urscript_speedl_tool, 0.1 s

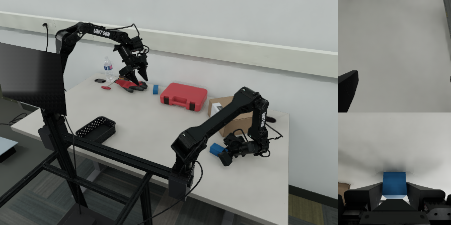R 265 822 788, -55 68 48, -66 0 -75, 42. L -141 528 1002, 49 77 -41, -43 -20 -88, 79. Camera 844, 0 59 81, 100 0 0

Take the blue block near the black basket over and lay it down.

speedl(in_tool([-0.005, 0.000, -0.005, 0.01, 0.02, -0.02]), a=5) # right
rq_move(24) # right
speedl(in_tool([0.000, 0.000, 0.000, 0.00, 0.00, 0.00]), a=5) # left
rq_move(0) # left
